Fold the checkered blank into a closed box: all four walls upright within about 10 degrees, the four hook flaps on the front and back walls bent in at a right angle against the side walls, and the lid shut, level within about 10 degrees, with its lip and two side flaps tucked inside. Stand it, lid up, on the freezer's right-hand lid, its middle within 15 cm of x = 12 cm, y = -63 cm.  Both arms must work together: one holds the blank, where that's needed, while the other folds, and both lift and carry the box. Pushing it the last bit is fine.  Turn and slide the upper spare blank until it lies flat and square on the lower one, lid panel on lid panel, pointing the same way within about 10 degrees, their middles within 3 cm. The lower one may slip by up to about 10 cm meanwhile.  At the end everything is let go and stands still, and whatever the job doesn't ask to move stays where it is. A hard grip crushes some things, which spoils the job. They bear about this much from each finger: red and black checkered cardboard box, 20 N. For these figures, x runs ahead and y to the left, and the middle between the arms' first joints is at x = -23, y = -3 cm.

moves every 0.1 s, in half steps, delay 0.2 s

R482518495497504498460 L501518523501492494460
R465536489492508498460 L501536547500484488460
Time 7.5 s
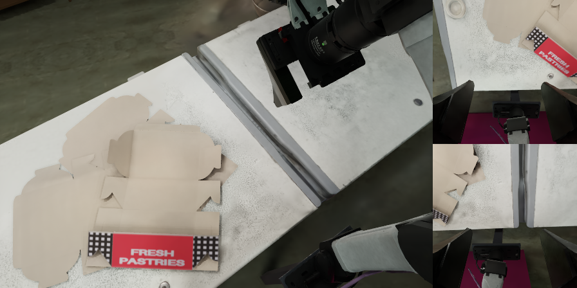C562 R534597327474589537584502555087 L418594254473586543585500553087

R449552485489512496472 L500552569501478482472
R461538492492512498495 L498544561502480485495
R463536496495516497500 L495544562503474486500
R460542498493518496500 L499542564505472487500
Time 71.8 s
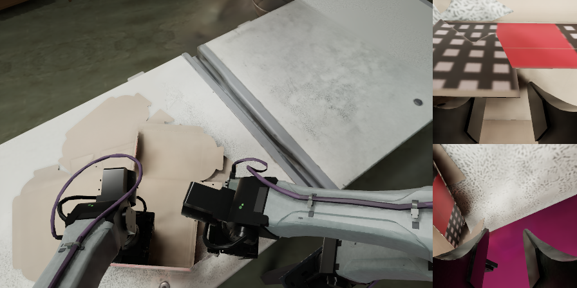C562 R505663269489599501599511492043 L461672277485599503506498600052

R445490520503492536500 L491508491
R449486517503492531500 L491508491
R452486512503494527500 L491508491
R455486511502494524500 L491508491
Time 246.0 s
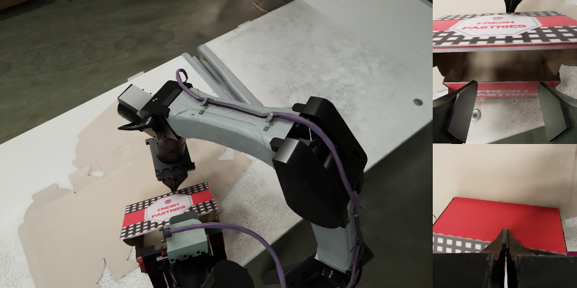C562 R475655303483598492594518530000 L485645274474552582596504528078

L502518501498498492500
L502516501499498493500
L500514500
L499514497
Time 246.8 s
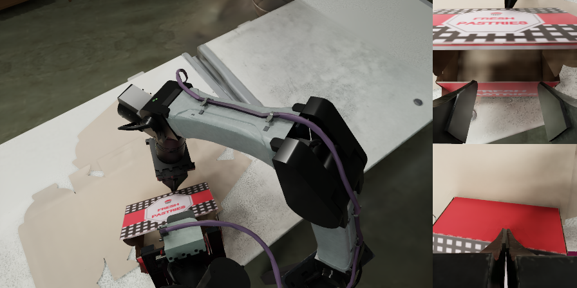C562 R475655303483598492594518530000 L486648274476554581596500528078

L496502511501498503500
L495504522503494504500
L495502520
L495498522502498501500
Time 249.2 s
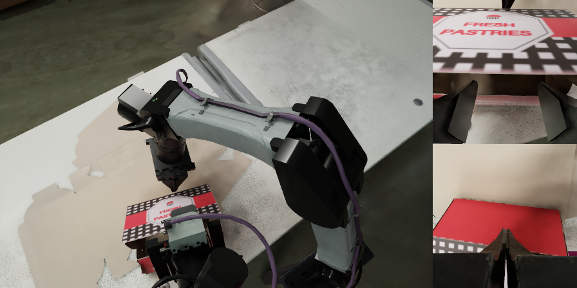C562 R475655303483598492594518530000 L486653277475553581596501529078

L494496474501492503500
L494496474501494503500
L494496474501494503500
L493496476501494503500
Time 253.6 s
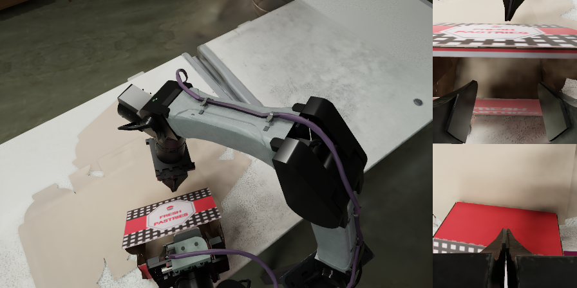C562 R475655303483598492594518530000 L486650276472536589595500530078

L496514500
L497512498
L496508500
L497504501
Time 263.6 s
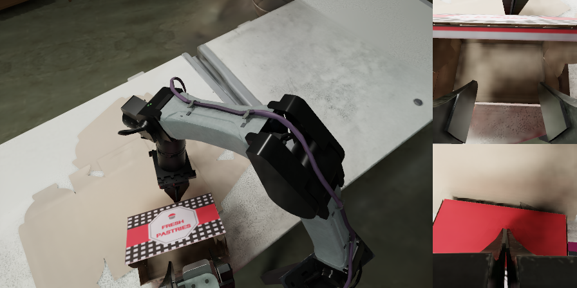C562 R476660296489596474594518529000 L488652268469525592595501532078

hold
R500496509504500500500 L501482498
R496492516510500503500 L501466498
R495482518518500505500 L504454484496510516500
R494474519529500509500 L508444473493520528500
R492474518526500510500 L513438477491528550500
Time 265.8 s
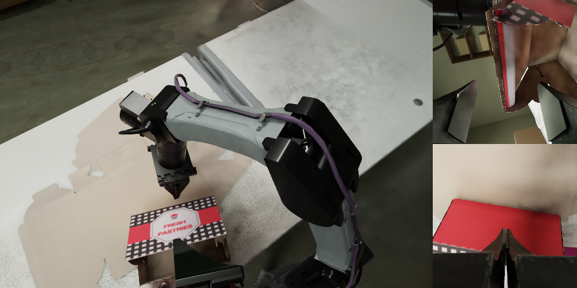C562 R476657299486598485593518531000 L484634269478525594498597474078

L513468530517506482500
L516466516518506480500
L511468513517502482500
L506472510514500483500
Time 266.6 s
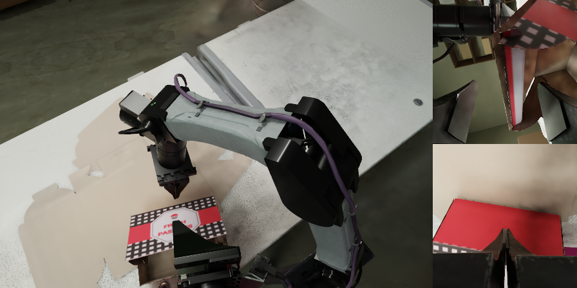C562 R476657299486598485593518531000 L483633276481524595497597475078

L501486503507498492500
L500490500505498496500
L498494499
L498496499
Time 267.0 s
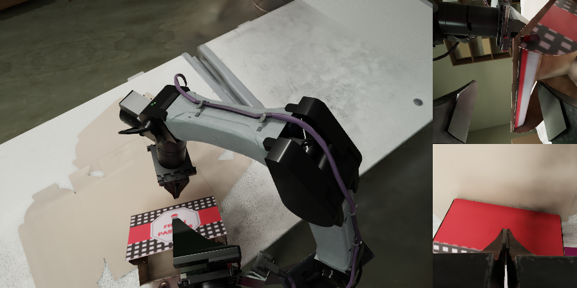C562 R476657299486598485593518531000 L484631277482521596501598479078

hold
hold
hold
R505500491 L500494500
R507498483497500498500 L502490501
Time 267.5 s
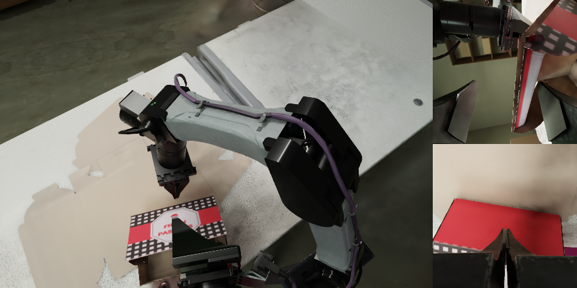C562 R476657299486598485593518531000 L484631277482520596502598480078

R509500480 L503486502502500501500
R513504477496502495500 L503482502
R515510481494502494500 L504480500503500502500
R516512484494502494500 L505476498
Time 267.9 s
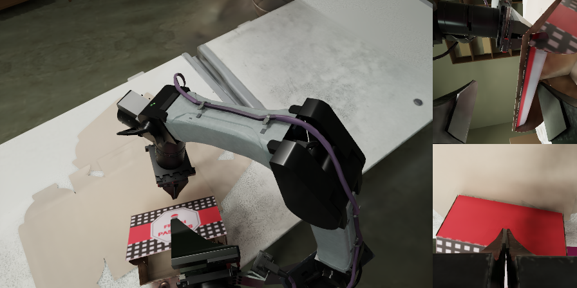C562 R475655298484598486592520533000 L484630276482520596503598480078

R516514488494504494500 L505474498505502503500
R516514488494504494500 L508472498505502503500
R513514489494502494500 L510476499
R513514489494502494500 L510476499
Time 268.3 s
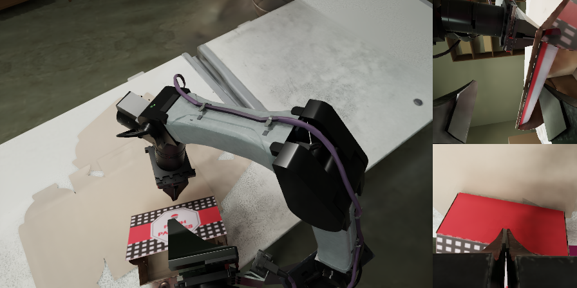C562 R475655297484598486592520533000 L483628276481518597504598483078

R509512491496502495500 L510474499504502505500
R507508492 L510476499
R503504495 L511482501
R501502498 L511484501
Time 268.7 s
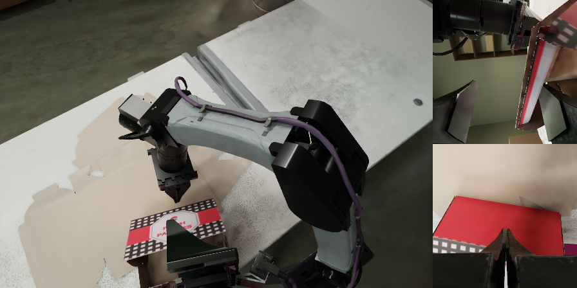C562 R477656296486598485593518532000 L483626276481516597503599484078

L511484501
L510486503
L511486504
L510488503
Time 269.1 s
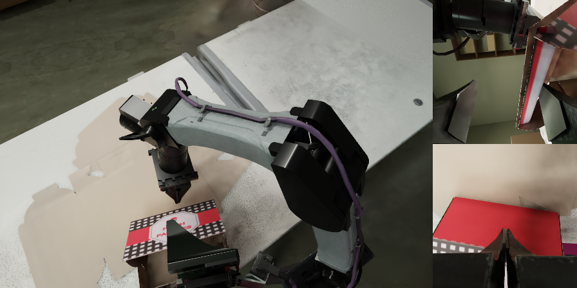C562 R477656296486598485593518531000 L483626275480516597502599484078

L508490502
L504496500
hold
hold
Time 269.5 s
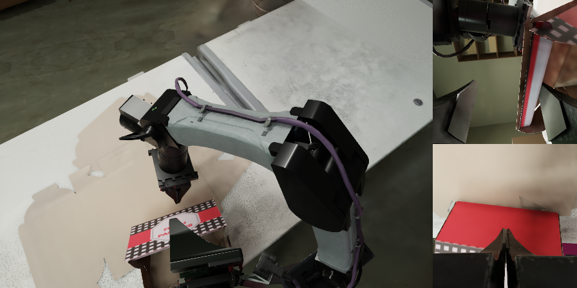C562 R477656296486598485593518531000 L484624276481515597502599485078

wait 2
R503502490497500498500 L501504503
R507502483 L502506505
R509502475495500497500 L500508509
R508500473494500499500 L498512512
R501492482 L495514522496500500500
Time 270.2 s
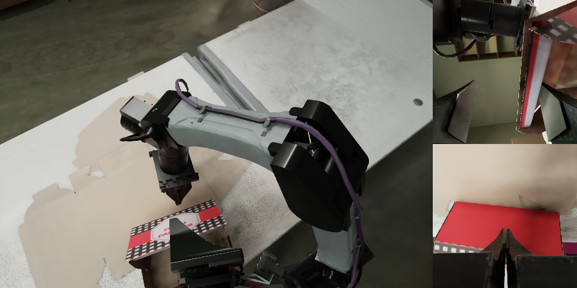C562 R478657295487598483594517531000 L484624276481514597502599486078

R497488489 L492516530494500499500
R495486497 L490516538491502500500
R495486497 L495516538491506500500
R495486497 L500516530491508500500
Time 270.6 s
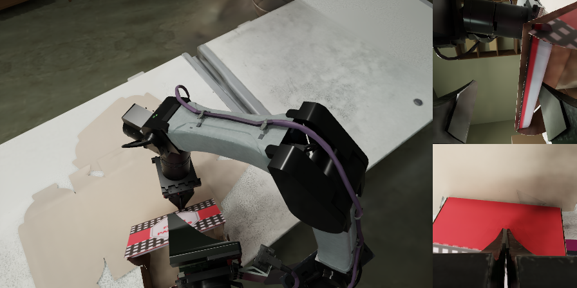C562 R479658292489597480594517530000 L483624278479515597502599486078

R495488497 L501518526491508500500
R495488497 L502518524491508500500
R497492498 L501520526490506501500
L501522523490506501500
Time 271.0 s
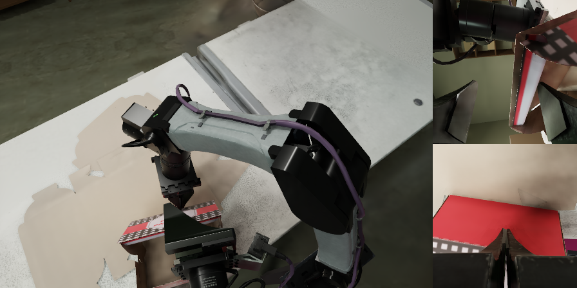C562 R479657292488597481594518530000 L482624282479516596504599485078

L501522523489506503500
L499522522489506503500
L498522520489506503500
L501524514489506503500
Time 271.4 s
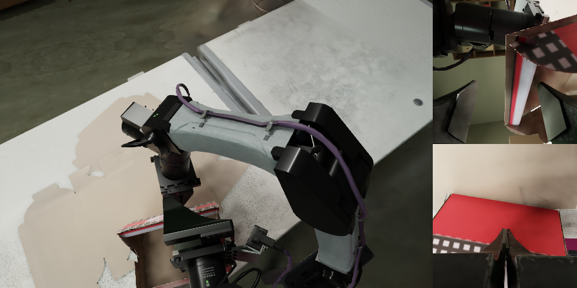C562 R479657292487597481594518530000 L481623285479517596504599484078

L501524510489506503500
L502524508489506503500
L501524507489506503500
L501524507491506504500
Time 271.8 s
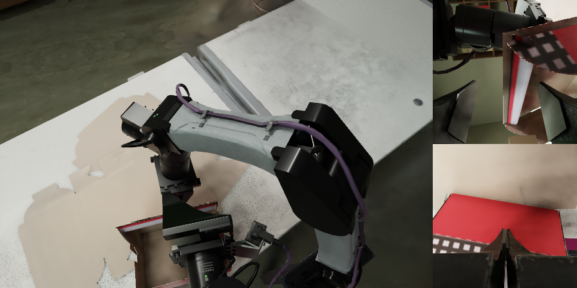C562 R479657292487597481594518530000 L481623286479517596505598483078

L502524505491504504500
L501522503491504504500
L499518502494502503500
L498510499
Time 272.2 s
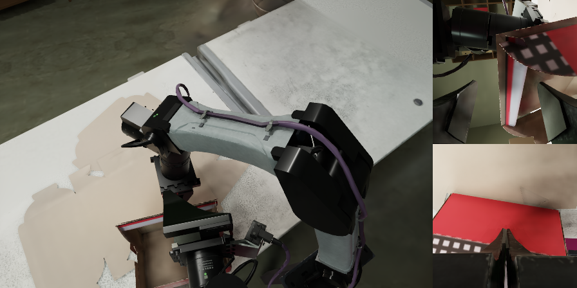C562 R479657292487597481594518530000 L481625287481519596504598481078

L498504499
L498504499
hold
hold
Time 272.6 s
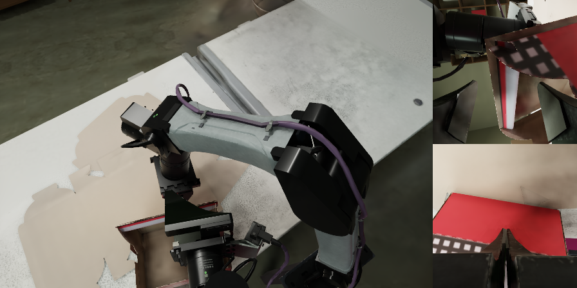C562 R478656292487597481593518530000 L481626287482521596503598479078

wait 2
R499500502 L500500504503500499500
R499502502498500499500 L501498510506500501500
L502496517509500500500
R502504501 L503490520512500500500
R502504501 L503486515513500498500
R503506499 L503482515515502497500
R501506498497500498500 L502482517516502495500
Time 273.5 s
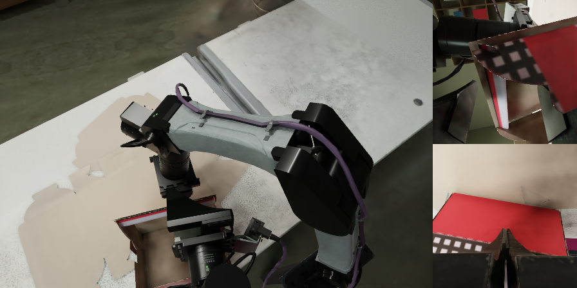C562 R478656292487597481593519530000 L481628289480520596500598479078

R501506498 L499484513514502496500
R501508498 L500486509514502496500
R502508497495500497500 L501486507513502498500
R502508497 L500490504511502497500
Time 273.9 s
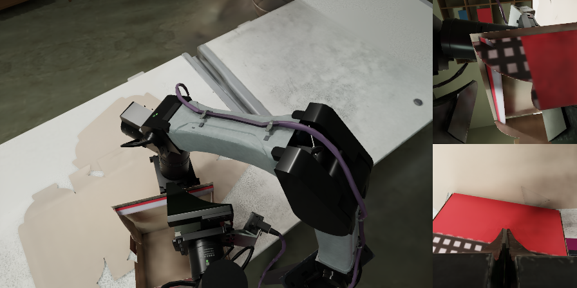C562 R478656292487597481593519530000 L481627292480517597500599483078

R501508498 L501492503508502498500
R501510498 L500492500506502497500
R501508498 L500494500505502498500
R502504501
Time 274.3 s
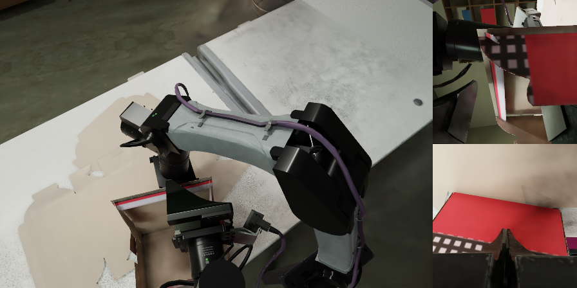C562 R478656291487597479594519530000 L481626293480514597500599486078

hold
hold
hold
hold
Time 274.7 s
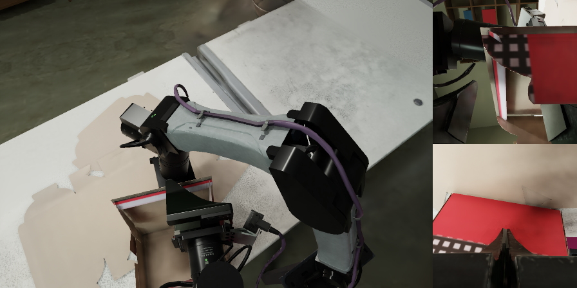C562 R478657291488597478594518530000 L481626293481513597501599487078

hold
hold
hold
L502502497
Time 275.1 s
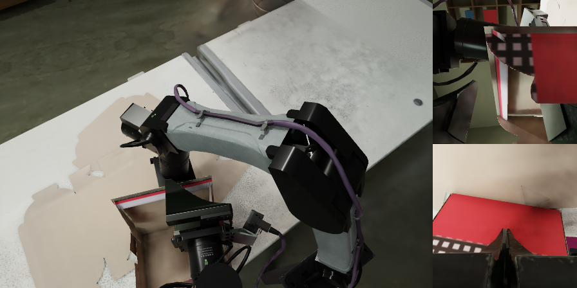C562 R478657291488597478594518530000 L481625293481512598501599488078

L502502492
L504502484
L507498479
L509494475
L511488472
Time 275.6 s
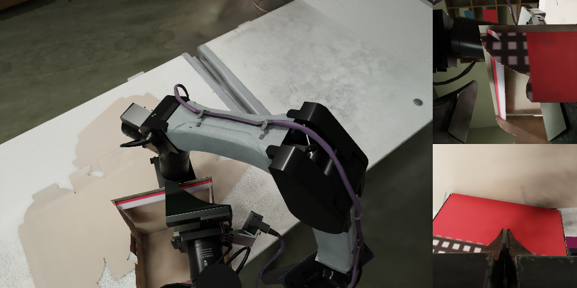C562 R478657291488597478594518530000 L481626292481513597500599487078

L506484469
L501484469
L498490476501494498500
L496492475498494499500
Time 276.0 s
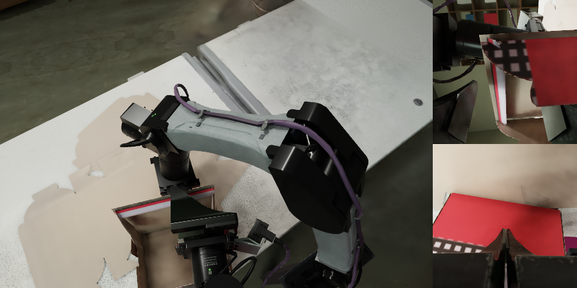C562 R478657291488597478594518530000 L483625290484512598500599488078

L499492474498494499500
L499486474
L497482477498494499500
L494488483498494499500
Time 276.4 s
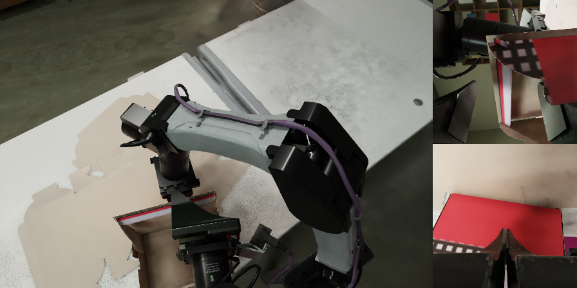C562 R478657291488597478594518530000 L484624287484511598500599489078

L495490488498494499500
L497492489
L499492490
L499490490
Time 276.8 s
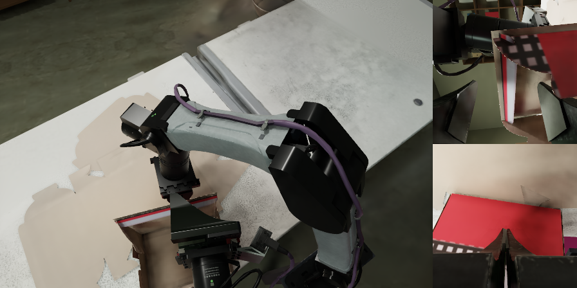C562 R478657291488597478594518530000 L483623286483511598499599488078

L500490491
L499490493500496496500
L499490497
L500492500
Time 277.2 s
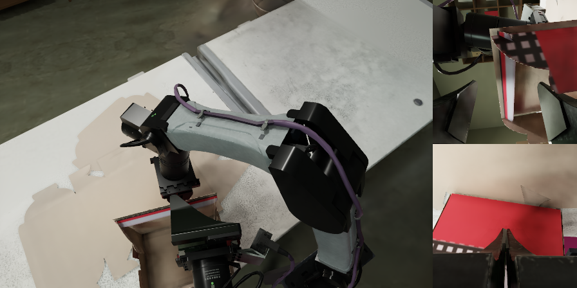C562 R478657291488597478594518530000 L483623285482512598499599487078

L501492503
L502496501
hold
hold
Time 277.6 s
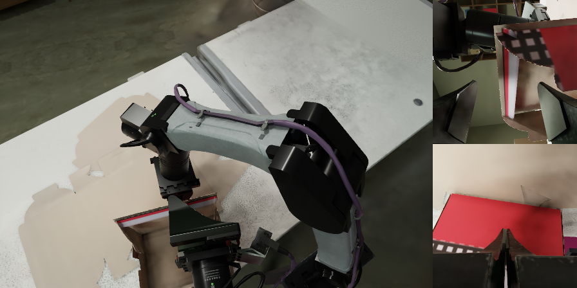C562 R478657291488597478594518530000 L483622285481512597500599487078

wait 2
L502486501504502500500
L502476501506502501500
L503468499507502499500
L503462499508502502500
L503468499507500504500
L500478500503500506500
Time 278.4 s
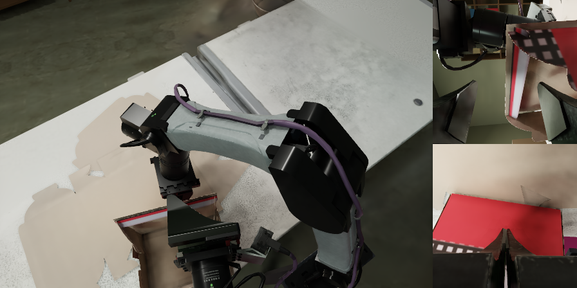C562 R478657291488597478594518530000 L483619285481510598503599490078

L502484497502500508500
L501484494502500508500
L502486492503500506500
L500486491503500506500
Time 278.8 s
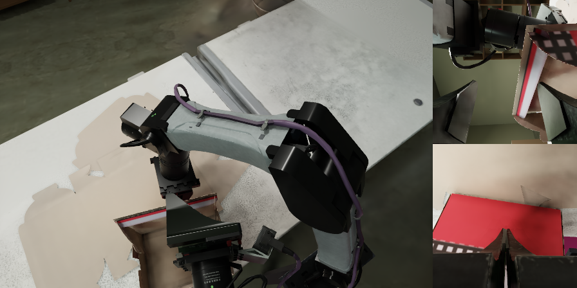C562 R478657291488597478594518530000 L484616284481508598503600493078

L500486491503500506500
L500486491503500506500
L500488491503498506500
L499488493502498505500
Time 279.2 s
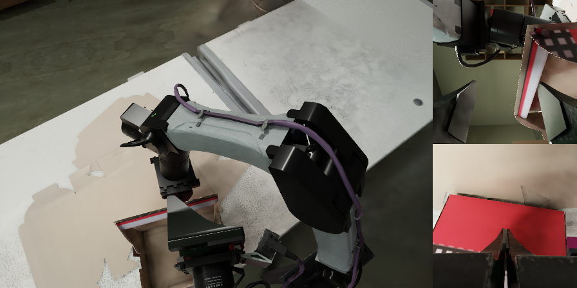C562 R478657291488597478594518530000 L484614283482506598502600494078

L498490495
L497492498
L498494499
L500496500501500507500
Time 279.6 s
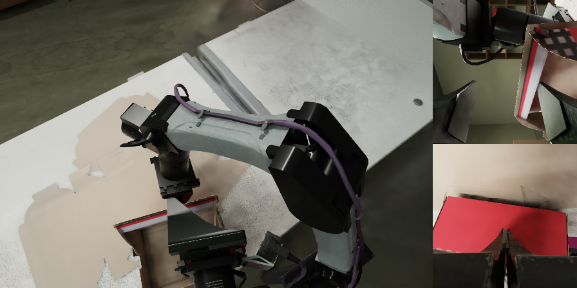C562 R479657291488597478594518530000 L484613282481505598502600495078

hold
hold
hold
hold
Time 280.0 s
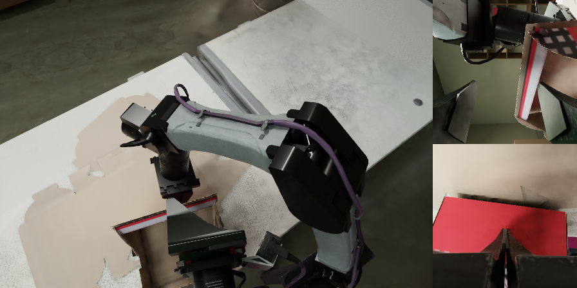C562 R479657291488597478594518530000 L484612282481505598501600495078

hold
hold
hold
hold
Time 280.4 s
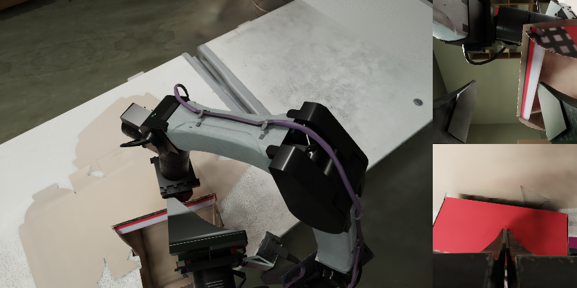C562 R479657291488597478594518530000 L484612282481504598499600495078

L500504500
L500506500
L500506500
L500506500
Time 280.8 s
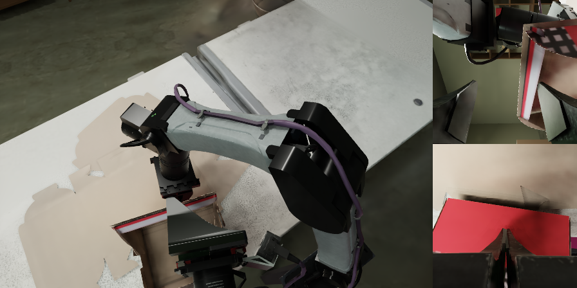C562 R478657291488597478594518530000 L484611282481504598500600496078

R497500505 L498508503
R496500511 L498510508497500501500
R494502519 L495512513
R494502524 L494514519496502500500
R497504521 L492514523
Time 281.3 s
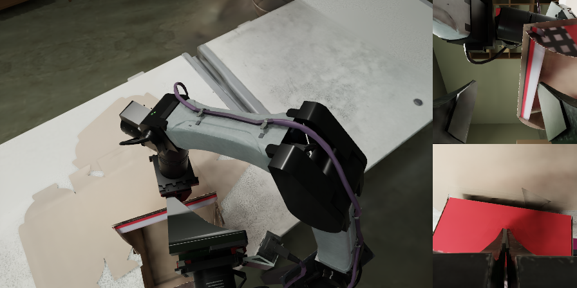C562 R477657293487597479594519530000 L484612282481504598499600496078

R502502517499498497500 L493514526495502497500
R510502508500496496500 L497514526495504497500
R510500503500496496500 L500512525496504495500
R510500499500498496500 L503512520497504494500
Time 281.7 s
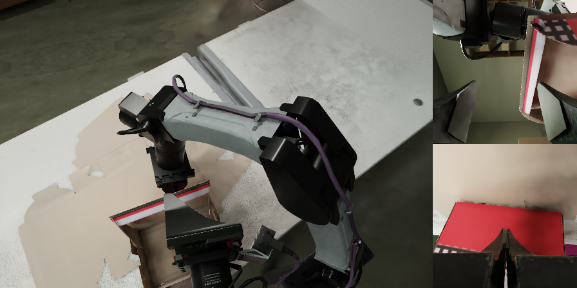C562 R475657297485597481593520529000 L483614284479505598498600494078

R511502497498498495500 L505514516497504494500
R512502495498498495500 L509514505501502494500
R510502494498498495500 L509514496503498495500
R510502494498498495500 L509516489506496494500
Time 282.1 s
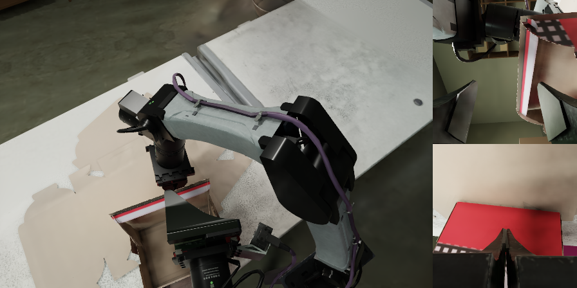C562 R475657298485597482593520530000 L482616286479507598497600492078

R510502494497498494500 L504518484505496496500
R510502494497500494500 L498520483505492498500
R508500493 L496518482507492499500
R508500493 L498516483508490502500
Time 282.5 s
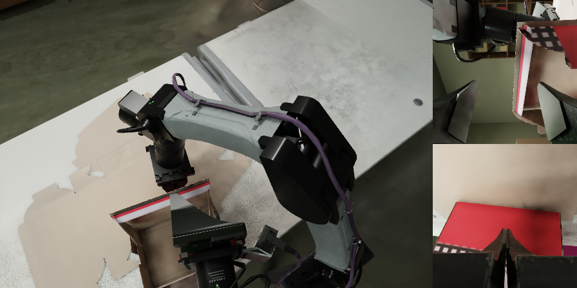C562 R475657298485597481593520531000 L484617285479505598499600495078

R506500494 L496514482508490502500
R502500497 L495508488506492501500
L491504491504494500500
L491502495
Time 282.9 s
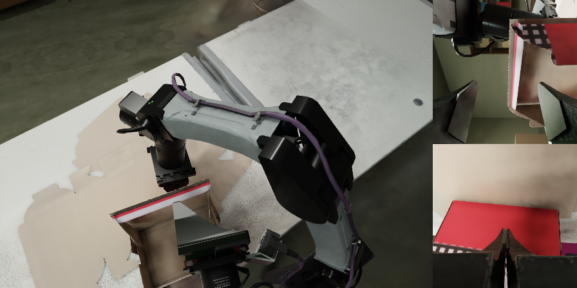C562 R476657298487597480593518531000 L485619282476501597499600499078

L495506497
L497512498
L497514498497500505500
L498514499497500505500
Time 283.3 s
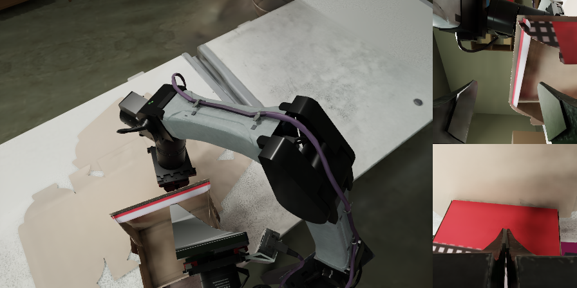C562 R476657297488597480593518530000 L485618282474498597501600502078

L498508499
hold
hold
hold
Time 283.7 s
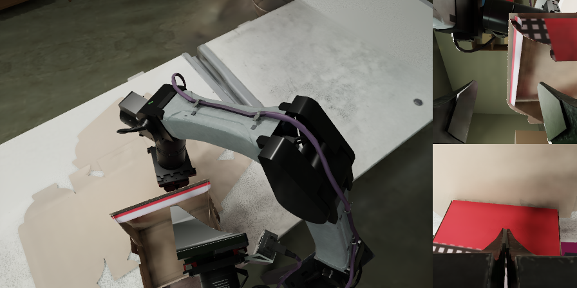C562 R476657297488597480594518530000 L484620282474499597499600501078

L495494518492498498500
L489488533486496497500
L490486534489498496500
L492480535495500493500
L498488533496504495500
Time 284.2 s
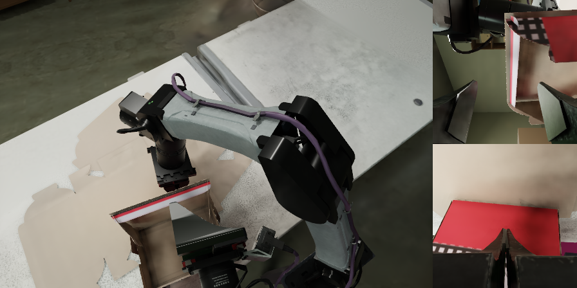C562 R476657297488597480593518530000 L483619283472502596497600497078

L501488528497504496500
L505480524500506496500
L508478518501506494500
L506474515503504495500
